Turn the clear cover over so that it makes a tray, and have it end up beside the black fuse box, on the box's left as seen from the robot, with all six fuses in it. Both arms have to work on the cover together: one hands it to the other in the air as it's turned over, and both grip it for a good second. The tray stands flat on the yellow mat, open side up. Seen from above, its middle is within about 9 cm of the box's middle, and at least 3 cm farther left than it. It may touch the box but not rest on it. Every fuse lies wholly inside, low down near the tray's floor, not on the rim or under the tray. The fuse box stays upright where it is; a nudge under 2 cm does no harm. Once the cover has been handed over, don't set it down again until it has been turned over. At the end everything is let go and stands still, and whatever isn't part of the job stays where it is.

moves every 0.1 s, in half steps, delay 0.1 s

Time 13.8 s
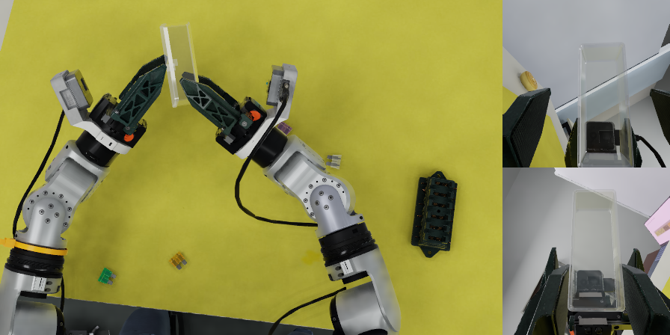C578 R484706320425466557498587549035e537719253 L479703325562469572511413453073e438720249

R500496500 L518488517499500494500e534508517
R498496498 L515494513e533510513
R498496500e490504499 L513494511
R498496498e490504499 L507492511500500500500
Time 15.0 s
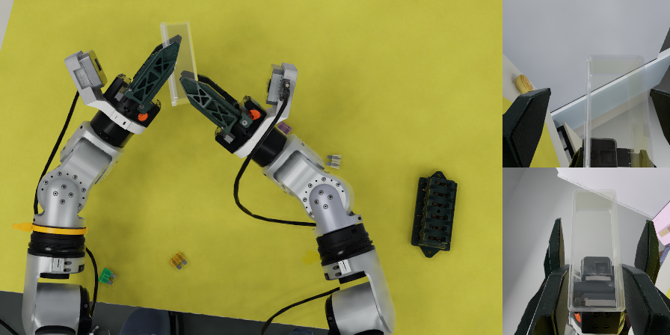C578 R484705320425465556496587549035e536719252 L483701330561468573508412454073e446721254

L506496497
L504496498
L504498498
hold
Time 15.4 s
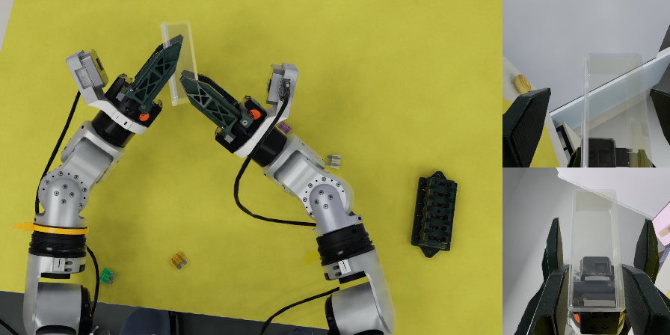C578 R484705320425465557496587549035e536719252 L484700330561467572508412453073e446721254

hold
hold
hold
L500496498500500500460
L500492496500500500460
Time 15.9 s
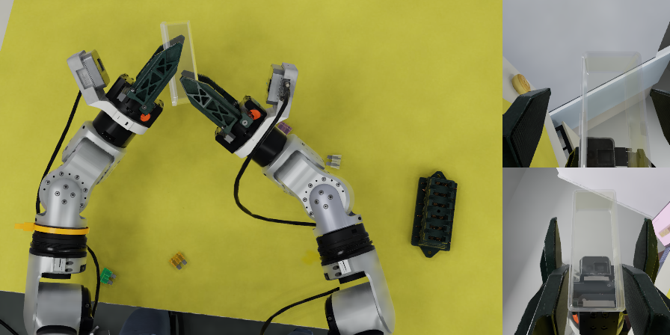C578 R484705320425465556496587549035e536719252 L484700330561467572508412453066e446721254

L500492496500500500460
L498498496500500498460
L498502498500500498464
L498502498500500498464
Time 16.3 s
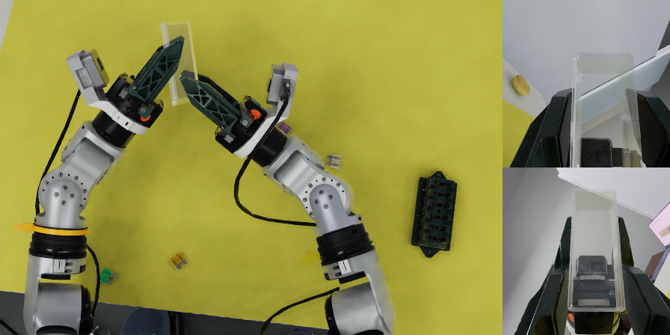C578 R484705320426464556496587549035e536719252 L484699329561467572508412452037e446721254

L498502500498500498464
hold
hold
hold
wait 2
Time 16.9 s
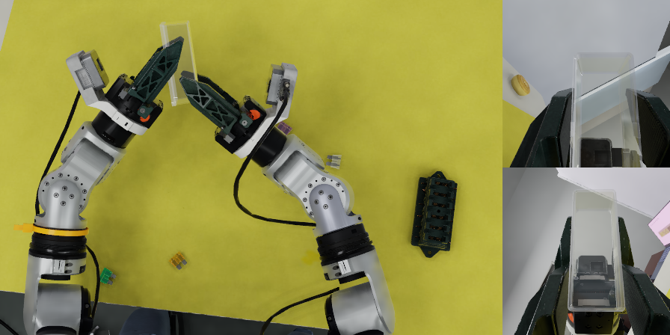C578 R484705320425465556496587549035e536719252 L484699329561467572508412453037e446721254

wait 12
R500500500500500500538
R500500500500500500538
R498502500500500500532
R498502500498498500512
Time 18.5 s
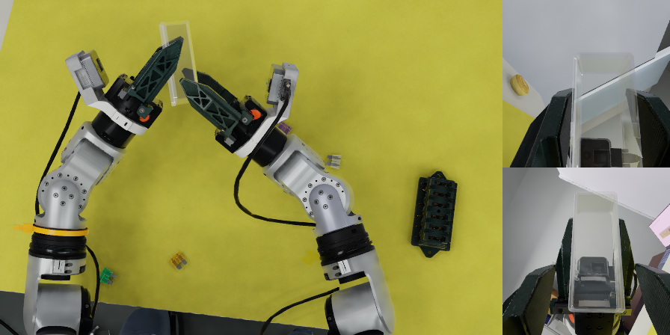C578 R484705320426464557496587550065e536719252 L484699329561467572507412453037e446721254

hold
hold
hold
hold
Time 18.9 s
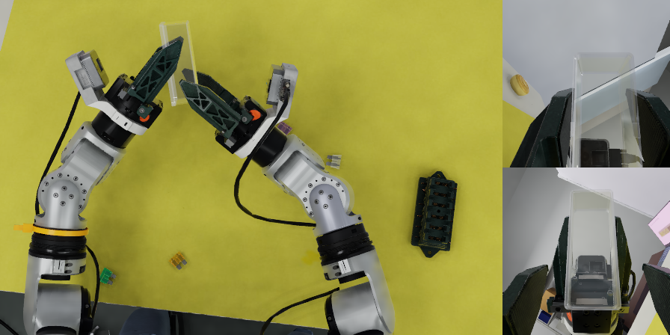C578 R484706320425465556496587549072e536719252 L484699329561467572507412453037e446721254

R517506486 L490504497499500506490
R536516475500502498500 L482506496497498512490
R559516467503506490500 L485514489494496523490
R570508470505510484500 L497520486491494529490
R558500477505508486500 L503516486492496525490
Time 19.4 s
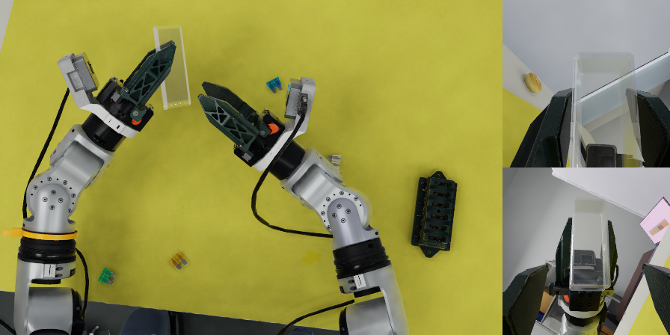C578 R491709316425469558502587549072e541721248 L481701328563475574517412456037e443721252

R555496485504512480500 L513522485491496529490
R557496491504516474500 L519532484487494535490e505510490
R564496492505518469500 L524538480486492541490e507510491
R560494493505516471500 L522538480486492543490
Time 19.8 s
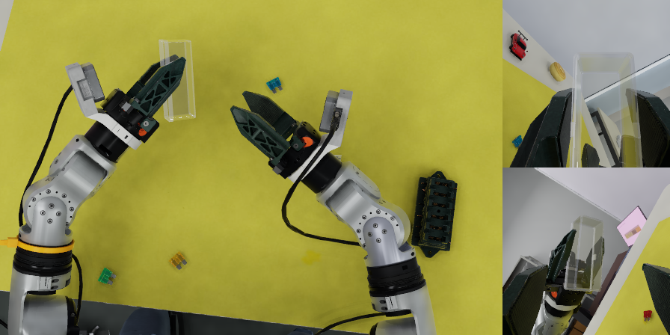C578 R501710314425480563520584551072e549721242 L484705325564492577535414462037e442721251

R558496495504516474500 L519538482486490545490
R558498495504516474500e526494478 L522542480484492546490
R558498495504518474500e524494478 L524542480484492546490
R560500497505518471500 L524540480486492545490
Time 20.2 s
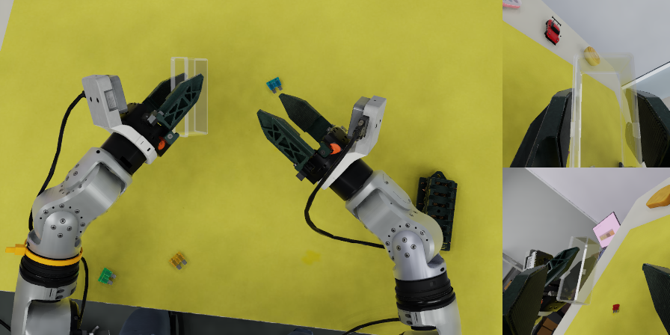C578 R511709313428490569538577550072e556719239 L487711322558515580558424472037e442722250

R564500498505518469500 L524538480486494545490
R562500497503518470500 L524540478486494545490
R564502496503520470500 L524540478486492543490
R562502497503520470500 L524542478486492543490
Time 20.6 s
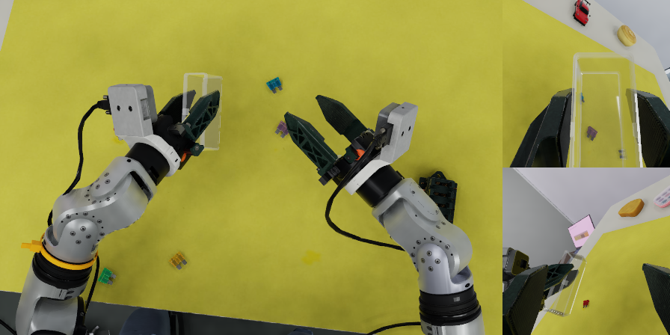C578 R520709312434501575556567548072e560717236 L490717319548536580578441480037e444721253

R564500496505518469500 L522542478484492546490
R564500496505518469500 L520542480484492548490
R566500496503520470500 L520544478484492546490
R566500498503520470500 L518548478484492546490
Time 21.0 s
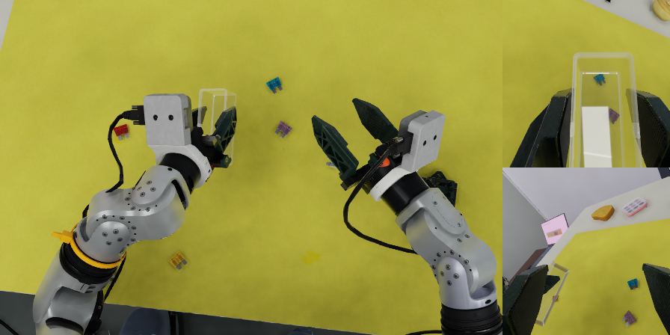C578 R530709311443511581572554544072e565713232 L494722315532552579592462488037e450720257

R566500496505520469500 L516554480484492546490
R566500496505520469500 L515556483484492546490
R548498498504514480500 L507542489489494533490
R536494501503510488500 L501538494494494525490
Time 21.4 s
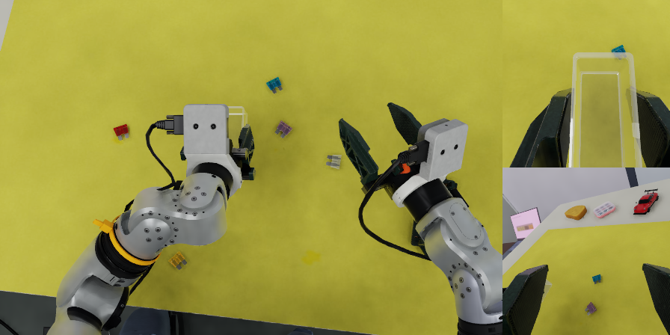C578 R539710310453518586584540538072e568710229 L498730312515565574599485494037e457719259

R528498502501508492500 L498536498496496518490
R528500500501508492500 L500536498495496516490
R526502500501508492500 L502532498495498512490
R524500500501508494500 L502526498497498510490
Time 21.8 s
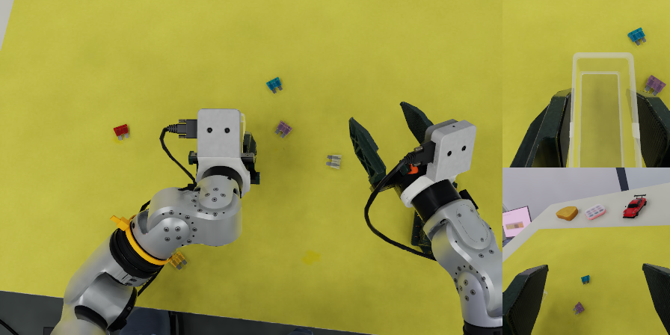C578 R542710310456520588587535536072e569709228 L497736311505569573600497497037e459719259

R522498500501506494500 L502522498499498508490
R522498498501506494500 L502520498499498508490
R522498498501506494500 L504522498497498508490
R520498498502506496500 L502524498497498508490
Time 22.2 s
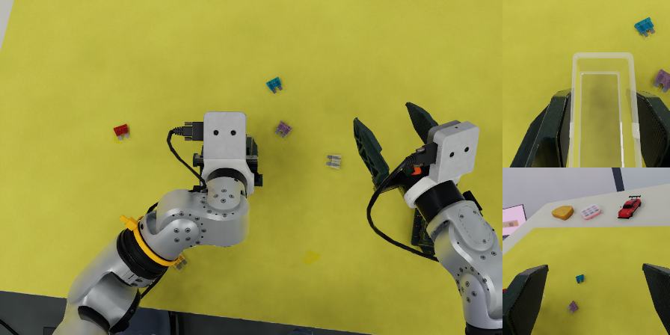C578 R543710310458521588588532535072e569709227 L497739311501569572600501498037e460720259

R518498500502506496500 L502516498499498506490
R516498501502506498500 L502506500
R516500501 L504504498
R516500501 L502504500
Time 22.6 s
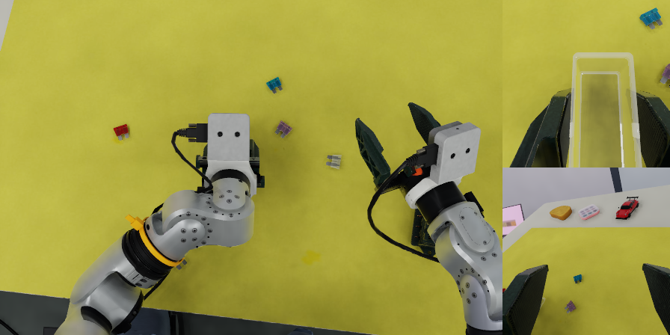C578 R544709310458520589588531534072e569709227 L497741311499570572600503498037e461720259

R514500501
R512498499
R508500499
R506500499
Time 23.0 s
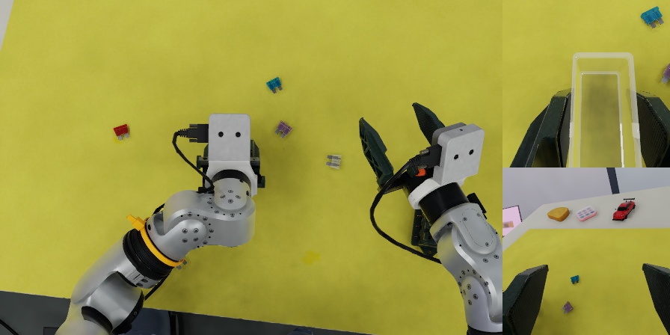C578 R545709310460520589589531533072e569709227 L497741311499570571600504499037e461720259

hold
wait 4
L502506498
L502512498
L502516498
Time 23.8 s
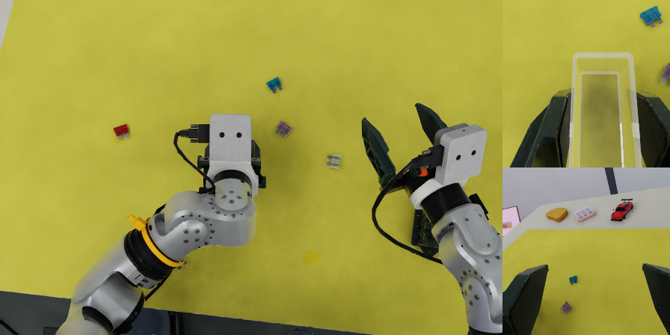C578 R545709310460520590589531533072e569709226 L498741311499570572600504498037e461720258

L500520498
L502520496
L502518496
L500510498
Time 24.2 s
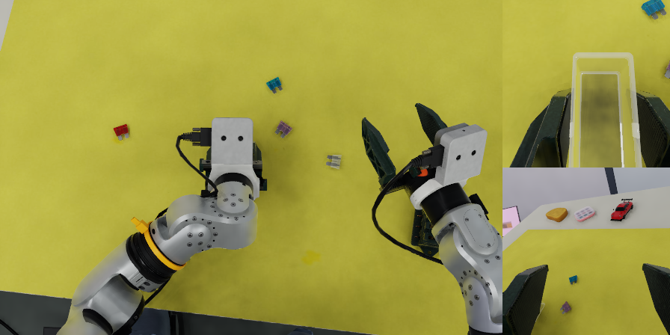C578 R545709310460520590589531533072e569709226 L498744311499570572600504498037e461721258

L498506498
L498506496
L498506498
L498506498
L498506496
L498506496
L498506498
L500506498498502500516
L500504498498502500516
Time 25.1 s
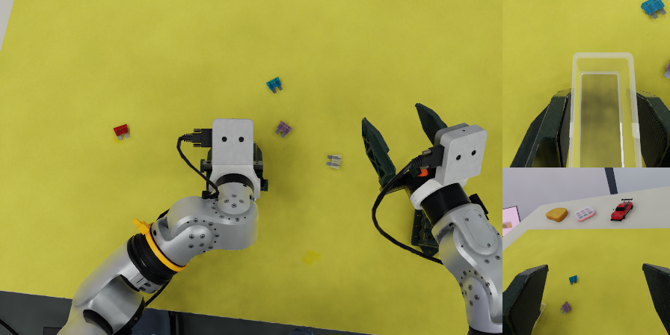C578 R545709310460520590589531533072e569709226 L498744311499569572600503499038e461721257

L500504498498500500514
L500494502
L500494502
L500494502
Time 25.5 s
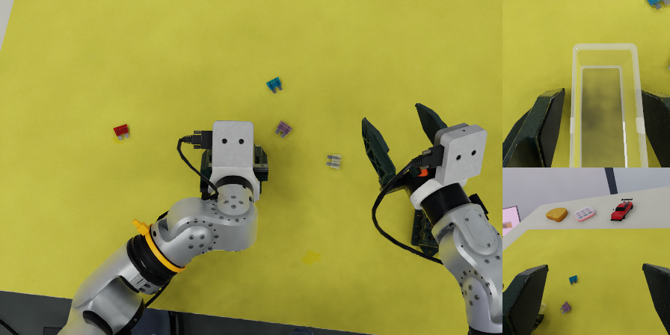C578 R545709310460520590589531533072e569709226 L498746310499570571600504498052e461721257

L500494504
L500474502
L500454502
L498440500500506500500
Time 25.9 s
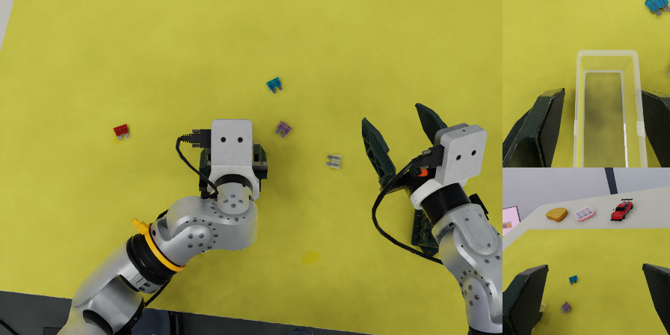C578 R545709310460520590589531533072e569709226 L497742311498569572600504499052e461720258

L494440501498510500500
L482462502496522500500
L466484503494532503500
L458500504492540503500
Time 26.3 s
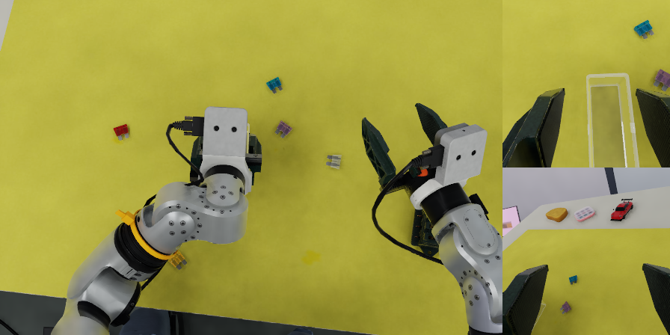C578 R545709310460520590589531533072e569709226 L495735311502570571600505492052e458717261

L462508499492546503500
L460512500492546503500
L458514500492546503500
L456514502490544503500
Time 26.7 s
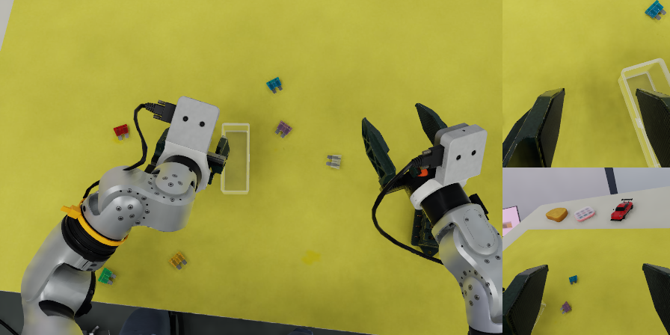C578 R545709310460520590589531533072e569709226 L487736312519573565594506466052e446713262

L450514504492542503500
L448512507492542505500
L449512509494542505500
L451512508494542505500
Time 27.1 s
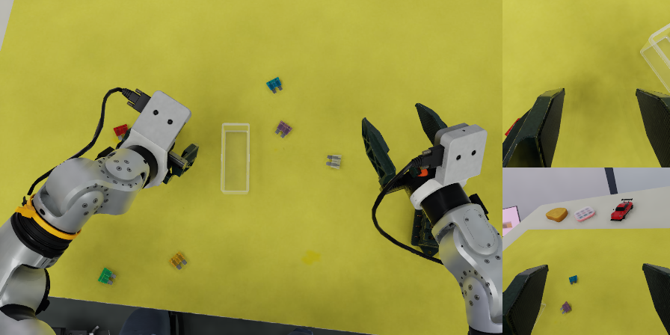C578 R545709310460520590589531533072e569709226 L479739312534577554581505442052e436706261

L449514511494542505500
L447514511494542505500
L445514511496542504500
L445512511496538504500
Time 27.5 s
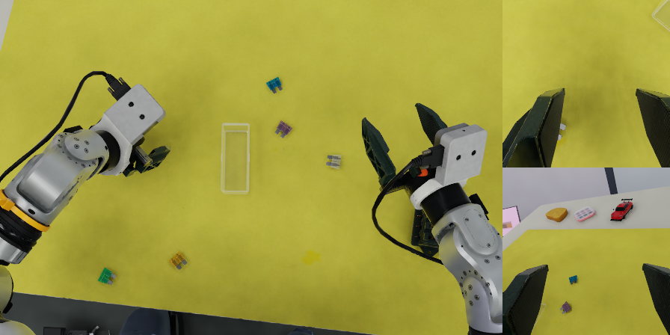C578 R545709310460520590589531533072e569709226 L471741313545580540563503422052e430698260

L451508510499534506500
L457504512498526504500
L467502509500514504500
L471500511500510502500
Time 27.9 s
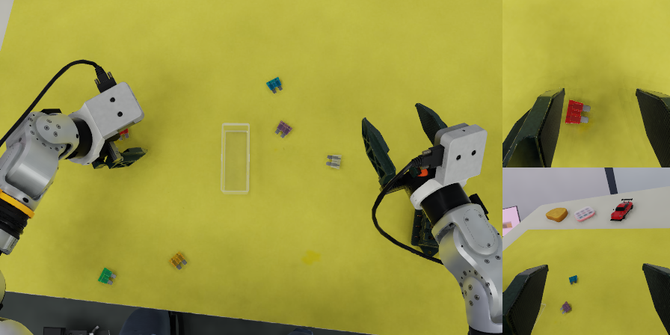C578 R545709310460520590589531533072e569709226 L465743314551581528546501411052e429695260

L477498508500510502500
L473498510500510502500
L475498510500512502500
L475498510500512502500
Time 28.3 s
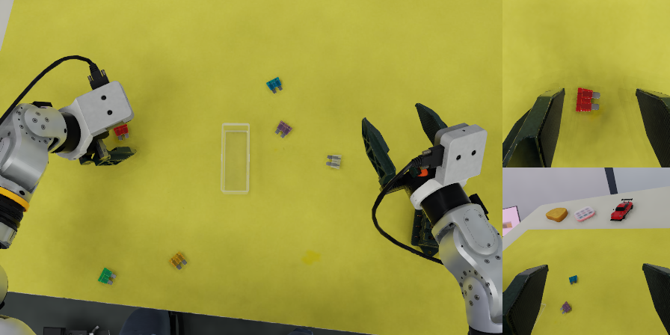C578 R545709310460520590589531533072e569709226 L462744314553582522538500408052e430695261

L473498508500510502500
L479498508
L487496507
L491494507
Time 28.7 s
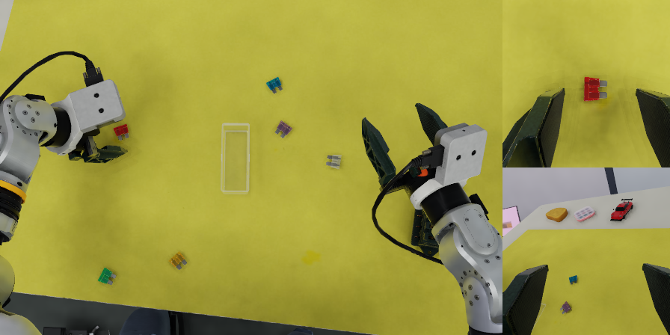C578 R545709310460520590589531533072e569709226 L460744315553583518532500405052e432695263

L491494507
L491494507
L493494507
L494494505
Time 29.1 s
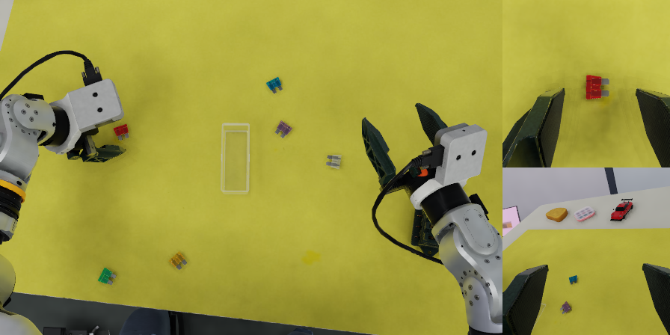C578 R545709310460520590589531533072e569709226 L459744315553583518532500405052e432695263

L496496504
L496496502
L498496502
hold
hold
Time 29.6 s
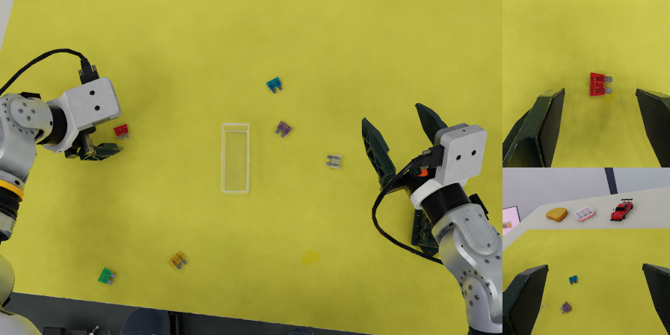C578 R545709310460520590589531533072e569709226 L459744315553583519533501406052e432695263

hold
L504508500502502500483
L506514499502502500483
L508518499500504500490
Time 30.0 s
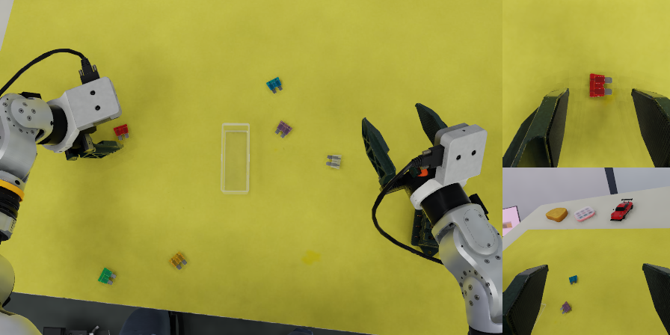C578 R545709310460520590589531533072e569709226 L459744315553582519533501406041e432695263

L506522497
L504524496
L503524494498502502500
L501522494
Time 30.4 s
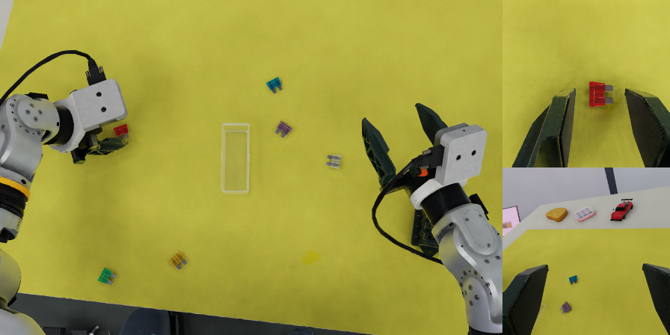C578 R545709310460520590589531533072e569709226 L461746316554582519531501405036e433697263

L500516496
L498512496
L497510494
L497510494
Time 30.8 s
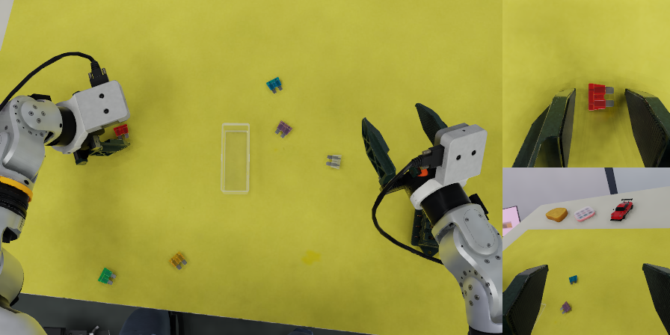C578 R545709310460520590589531533072e569709226 L461747316554582519531502405036e433697263

L497510494
L497510494
L497510494
L497510494
L497510494498500500465
L498510496498500500465
L498508496498500502478
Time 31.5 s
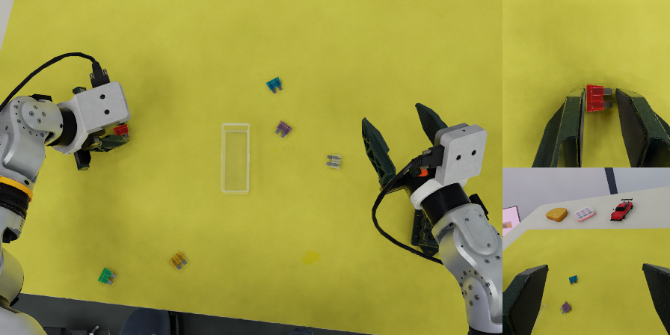C578 R545709310460520590589531533072e569709226 L461747315555582518530502405020e433697263

L498508496498500502484
L498508496498498502484
L496508498498498502484
L506486495499502506490
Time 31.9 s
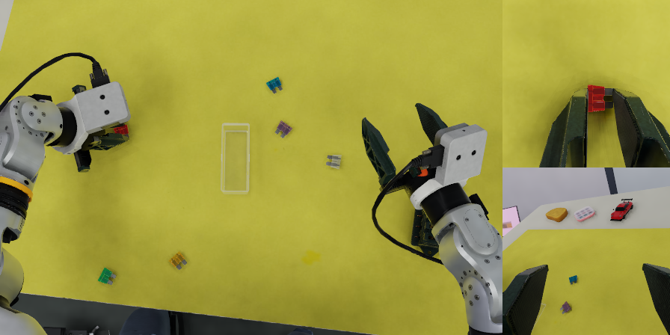C578 R545709310460520590589531533072e569709226 L461747315555582518530502405017e433697263

L515464493499504510490
L543444484501512516490
L567430486506516520490
L581450481506518524490
